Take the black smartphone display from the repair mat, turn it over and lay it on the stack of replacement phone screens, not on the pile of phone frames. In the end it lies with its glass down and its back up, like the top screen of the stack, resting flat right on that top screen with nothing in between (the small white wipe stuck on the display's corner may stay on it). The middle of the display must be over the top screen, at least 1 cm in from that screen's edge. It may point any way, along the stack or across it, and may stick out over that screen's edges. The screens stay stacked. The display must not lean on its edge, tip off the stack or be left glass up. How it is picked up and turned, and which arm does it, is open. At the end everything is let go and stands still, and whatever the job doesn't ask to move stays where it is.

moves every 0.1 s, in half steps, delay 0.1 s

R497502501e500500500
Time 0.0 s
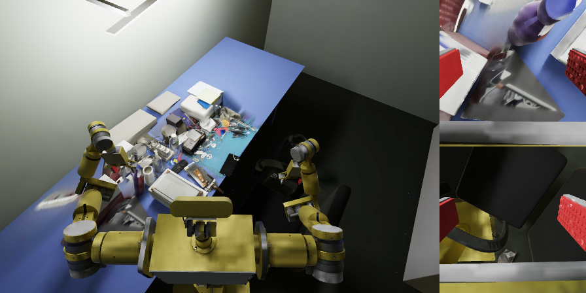C555 R594800396498600500600502496085e605771352 L380775401500600501600500498085e351747368

R489504506500506504500e496502498 L504500502
R480512506498512508500e493506497 L504500502
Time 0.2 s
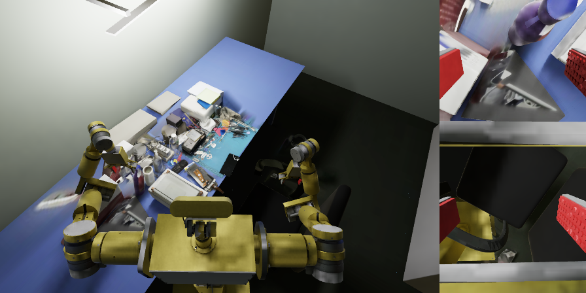C555 R594800396497600500600503495084e605772352 L380775401500600501600500498085e351747368

R470518508499516513500e490508493
R458522509497520516500e489512490
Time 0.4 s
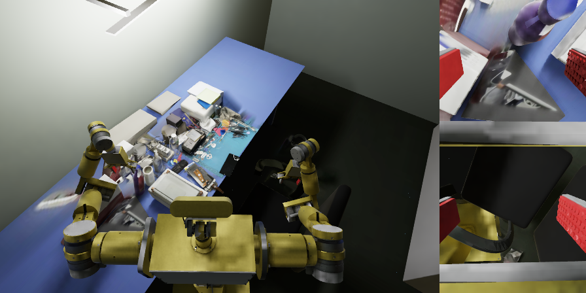C555 R592802397494600499599506490084e604772351 L380775401500600501600500498085e351747368

R449528509493526519500e487514490
R441530508492530523500e484516488
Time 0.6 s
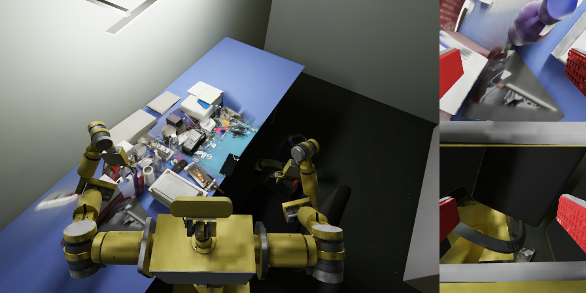C555 R587805398487599498598512482084e603773350 L380775401500600501600500498085e351747368

R432532508490534526500e481518484
R427532510486540529500e477520483
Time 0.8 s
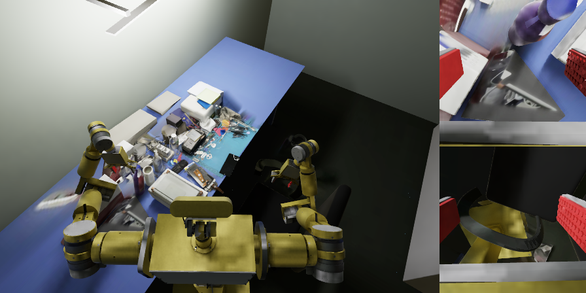C555 R580808398478598497593520470084e601775349 L380775401500600501600500498085e351747368

R421532509481544531500e475520482
R413530510478546532500e474520479
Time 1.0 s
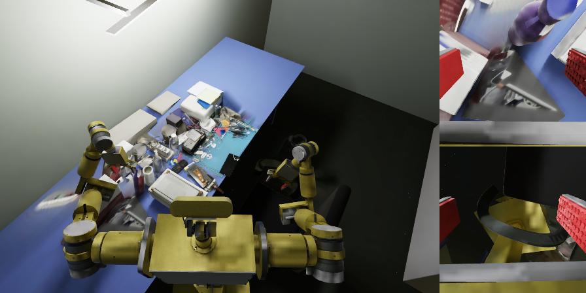C555 R572811399467594495584527454084e599777347 L380775401500600501600500498085e351747368

R409528510475548535500e473522477
R406524511470552537500e472522474
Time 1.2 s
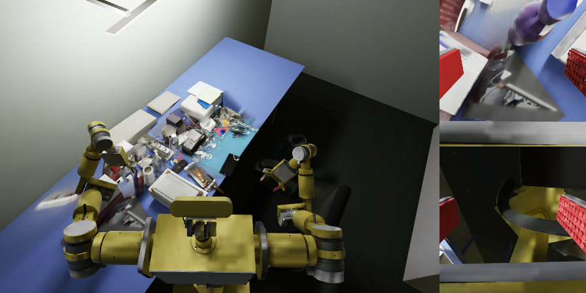C555 R563815400455589494571532437084e596779345 L380775401500600501600500498085e351747368

R406518511465554537500e471520473
R407512514463554538500e469520472
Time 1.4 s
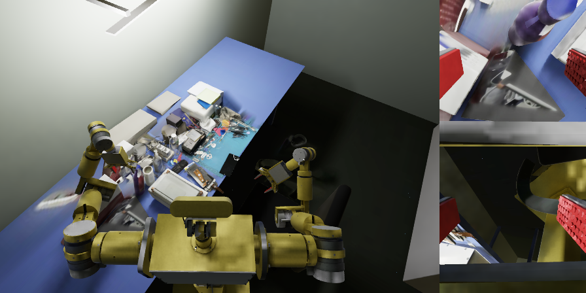C555 R553817401442581494552532421084e593782342 L380775401500600501600500498085e351747368

R412508518457554540500e469518472
R416506520452554542500e469518472
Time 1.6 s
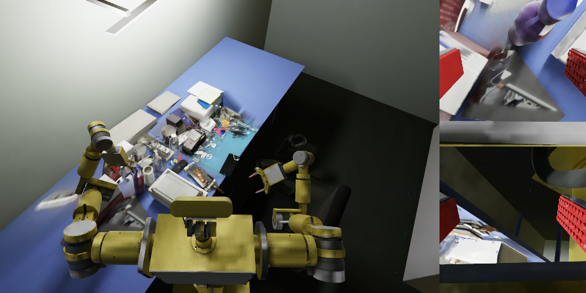C555 R543818403429571496530525408084e590784339 L380775401500600501600500498085e351747368

R423502523447554542500e468516470
R430498527446554541500e468516470
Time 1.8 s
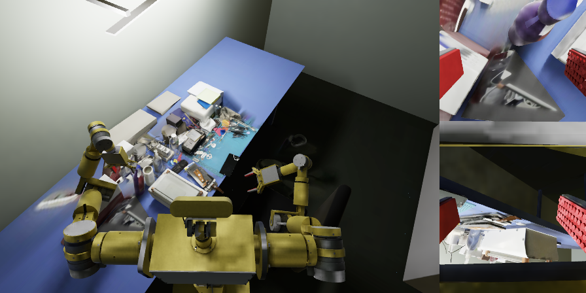C555 R534818405419558499507509401084e587786336 L380775401500600501600500498085e351747368

R437498530443552542500e466514469
R447500533440548543500e467512471
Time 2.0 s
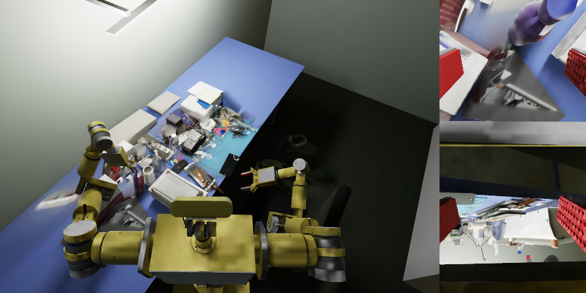C555 R527818408411545506487487402084e584787332 L380775401500600501600500498085e351747368

R457500535440546543500e469510472
R468502536441544541500e468510470
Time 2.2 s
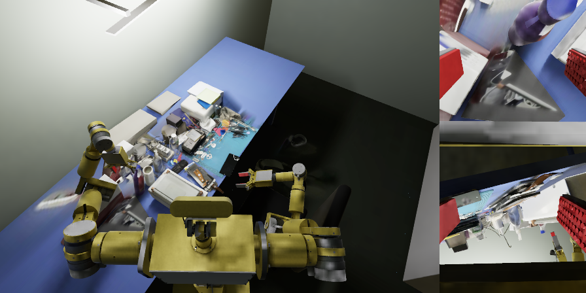C555 R522818412406532513474462411084e580789329 L380775401500600501600500498085e351747368

R477506535441542541500e470508470
R485510537443538542500e473506472
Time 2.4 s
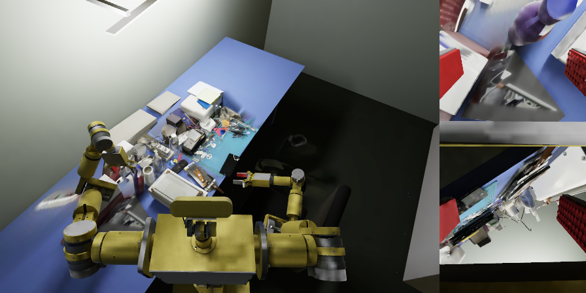C555 R519818416405522522469439427084e577790326 L380775401500600501600500498085e351747368

R491516533446534541500e474504475
R497518530449532538500e474504475
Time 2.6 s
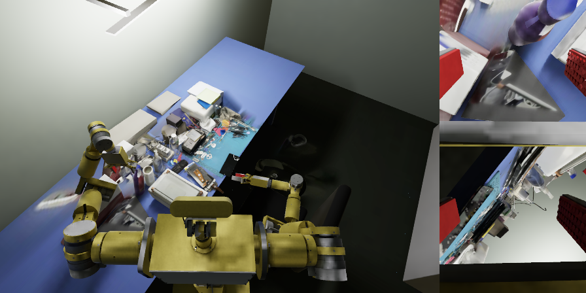C555 R518819420406512532471421446084e574790323 L380775401500600501600500498085e351747368

R503520528453528535500e476504476
R505522522457524531500e478502481
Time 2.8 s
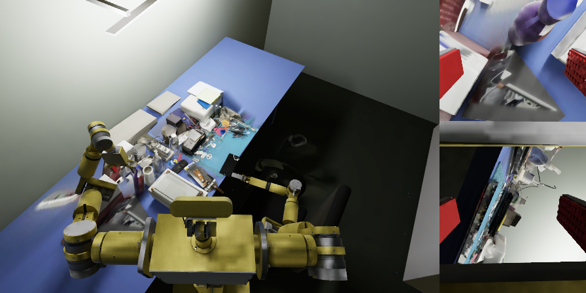C555 R518821423409506540479409465084e572791321 L380775401500600501600500498085e351747368

R507522519463522527500e480502482
R506520516471518524500e483502483
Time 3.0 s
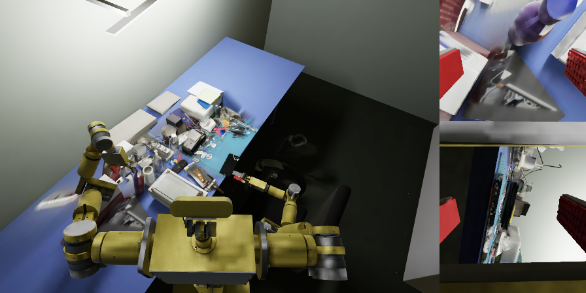C555 R518823425412503548487403482084e570791319 L380775401500600501600500498085e351747368

R506518511475514519500e488500488
R505514509482510514500e489500490
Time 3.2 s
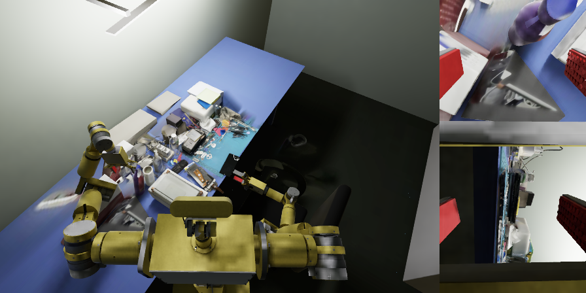C555 R519825426415500553495400492084e569791317 L380775401500600501600500498085e351747368

R504508506489506508500e494500495
R503504504496504503500e497500496
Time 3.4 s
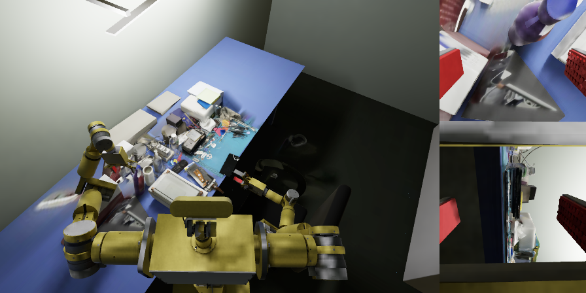C555 R519826427416500555499400498084e568791317 L380775401500600501600500498085e351747368

hold
hold
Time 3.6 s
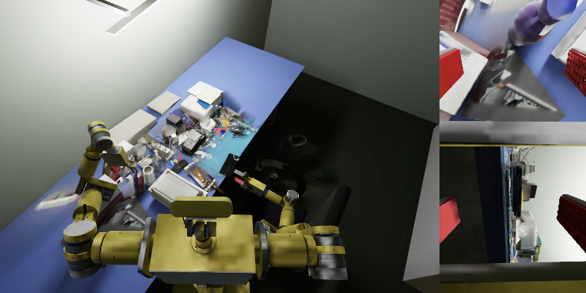C555 R519827427417499556500400499084e568791316 L380775401500600501600500498085e351747368

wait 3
R493500501e503502495
R479500497e508508482
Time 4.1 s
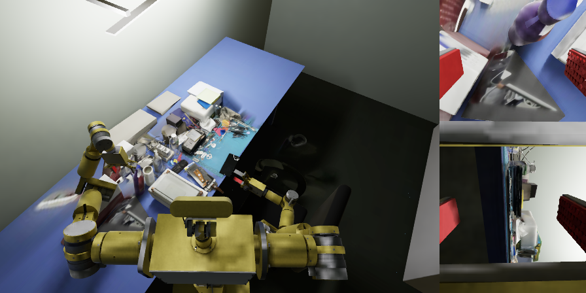C555 R519827427417499556500400499084e568791316 L380775401500600501600500498085e351747368

R475502493e508510477
R486502493e506504487
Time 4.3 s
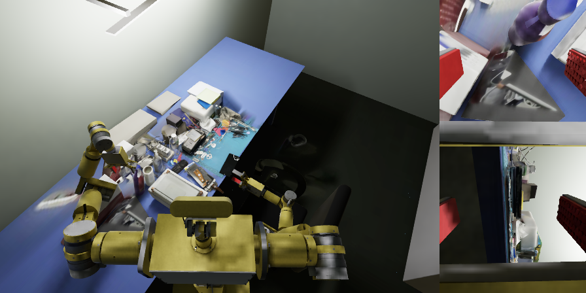C555 R516827427417499556501400499084e568792314 L380775401500600501600500498085e351747368

R497500496
hold
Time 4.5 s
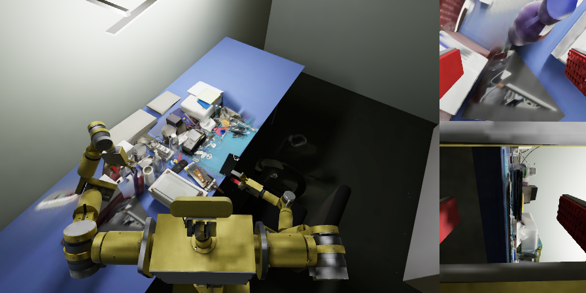C555 R515827426417499556500400499084e568792313 L380775401500600501600500498085e351747368

hold
hold
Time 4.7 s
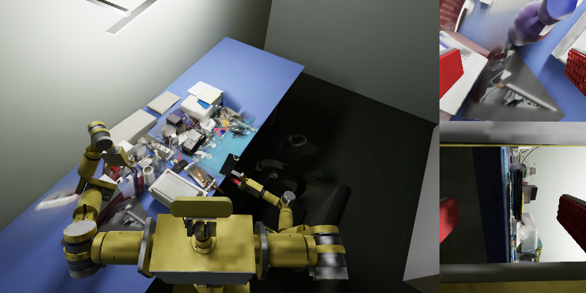C555 R515827426417499556500400499084e568793313 L380775401500600501600500498085e351747368

R500500500500500500460
R500502500500500500460
R499500502500500500460
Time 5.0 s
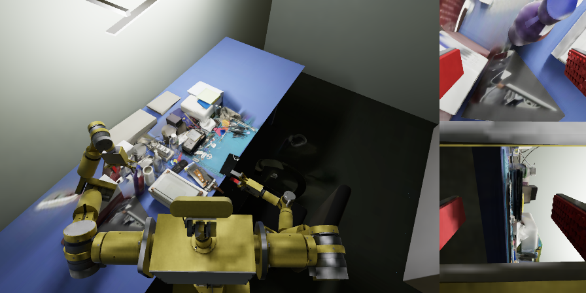C555 R516827426417499556500400499067e568793313 L380775401500600501600500498085e351747368

R500500500500500500460
R500500500500500500463
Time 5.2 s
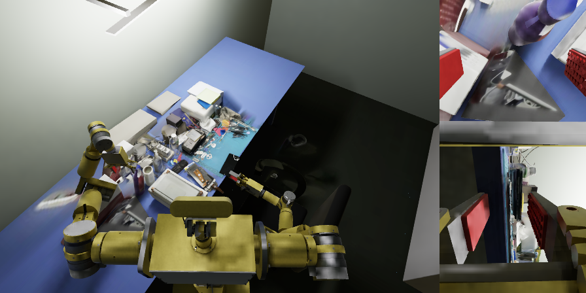C555 R516827426417499556500400499030e569793313 L380775401500600501600500498085e351747368

R500500500500500500476
R500500500500500500494
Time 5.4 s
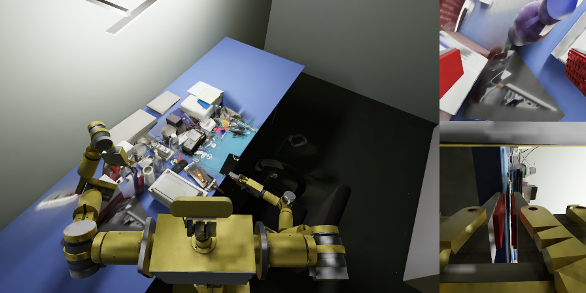C555 R516827426417499556500400499004e569793313 L380775401500600501600500498085e351747368

hold
hold
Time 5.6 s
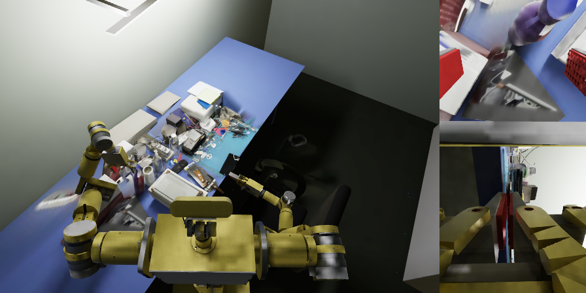C555 R516827426417499556500400499003e569793313 L380775401500600501600500498085e351747368

hold
R502488501
R503476499
R503484499
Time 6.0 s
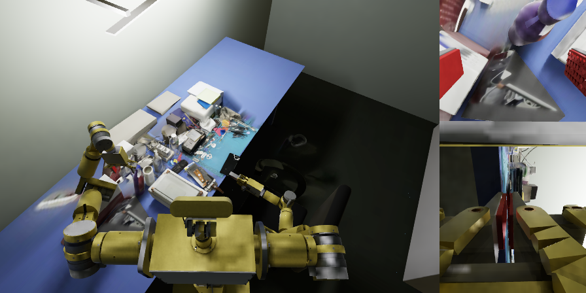C555 R516826426417500556500400500003e568793312 L380775401500600501600500498085e351747368

R501484498e531512477
R501476498e538516471
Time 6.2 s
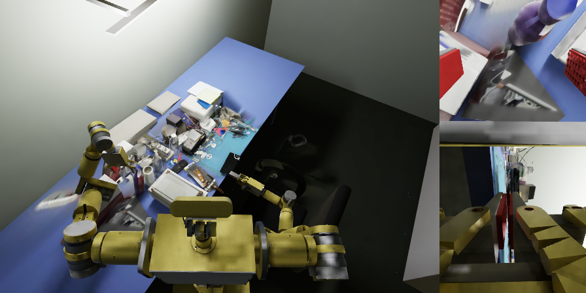C555 R516823427418499557501400500003e569793311 L380775401500600501600500498085e351747368

R499478493
R499474497
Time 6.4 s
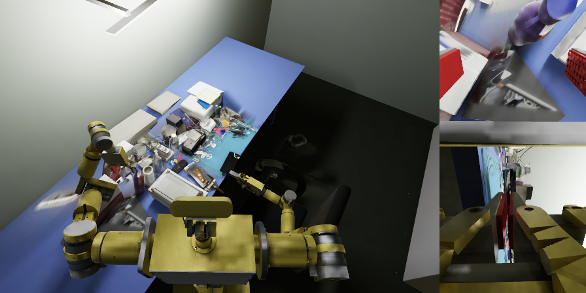C555 R516821426417499556500400500003e572794308 L380775401500600501600500498085e351747368

R500470500e526508481
R500470500e538510480
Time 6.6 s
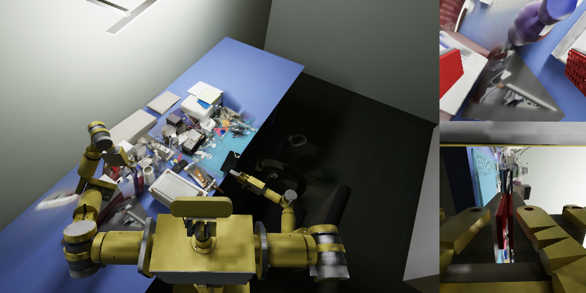C555 R516818426417499556501400500003e573795307 L380775401500600501600500498085e351747368

R500484496
R499494497
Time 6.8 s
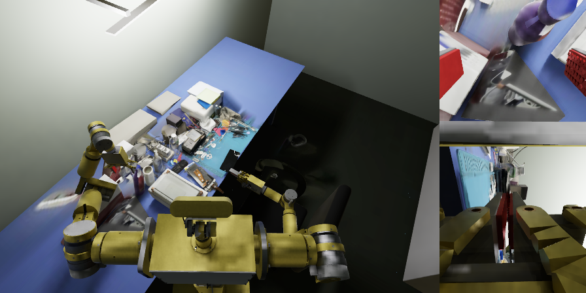C555 R516815426417499556501400500003e576796305 L380775401500600501600500498085e351747368

Re512502499
Re512502499
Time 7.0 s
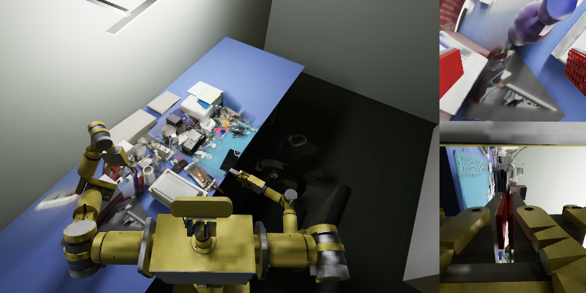C555 R516815426417499556500400500003e576796304 L380775401500600501600500498085e351747368

hold
hold
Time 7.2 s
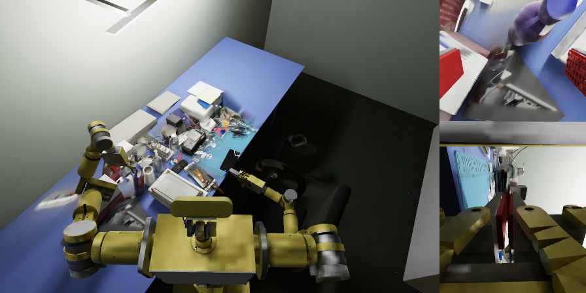C555 R516815426417500556500400500003e577796304 L380775401500600501600500498085e351747368

hold
R497498505e503500504
R493488519498502504497e501500507
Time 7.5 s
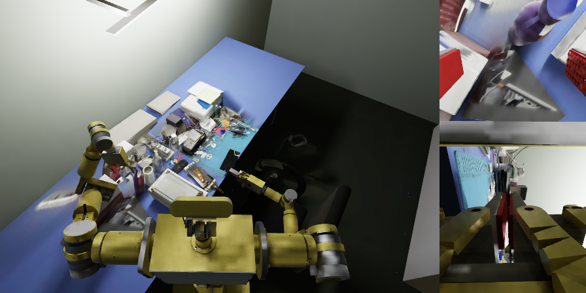C555 R516815426417500556500400500003e577796304 L380775401500600501600500498085e351747368

R487474533496506509497e499498513
R478458547494508513497e499498517
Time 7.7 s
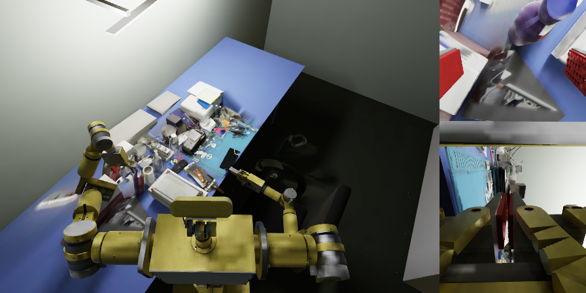C555 R515813429418498558502400501003e578796305 L380775401500600501600500498085e351747368

R470448559492510516497e498496523
R464436567490510522497e497496530
